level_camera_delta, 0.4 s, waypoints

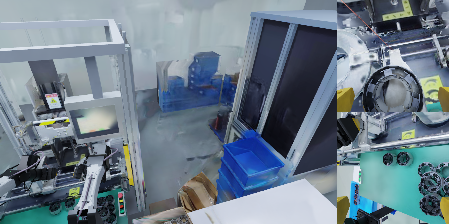R -417 807 656, -66 72 24, 75 60 26, 94. L -710 885 748, -9 72 69, 99 1 12, 84. Camera 1104, 0 53 85, 100 0 0

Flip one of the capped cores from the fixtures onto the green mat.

R500500500499500500500 L499503502499500500499
